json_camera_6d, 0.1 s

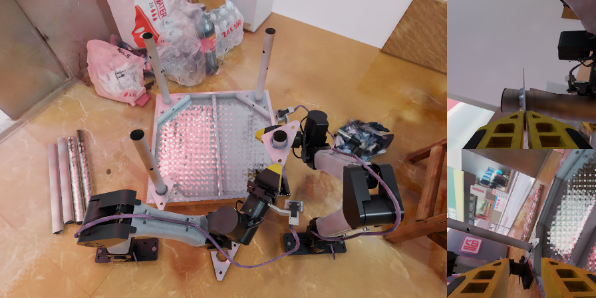R 117 -45 825, -98 -11 16, 14 16 98, 27. L 131 48 606, 53 -83 20, 25 37 89, 2. Camera 900, 0 -51 -86
{"right": {"position": [0.117, -0.045, 0.825], "rotation": [0.133, -0.982, 0.137, 0.138, 0.155, 0.978], "gripper": 0.027}, "left": {"position": [0.131, 0.048, 0.606], "rotation": [0.814, 0.420, -0.401, 0.247, 0.374, 0.894], "gripper": 0.002}}

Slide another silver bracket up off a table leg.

{"right": {"position": [0.114, -0.063, 0.808], "rotation": [0.127, -0.990, 0.069, 0.135, 0.086, 0.987], "gripper": 0.027}, "left": {"position": [0.127, 0.039, 0.589], "rotation": [0.820, 0.428, -0.380, 0.203, 0.404, 0.892], "gripper": 0.000}}
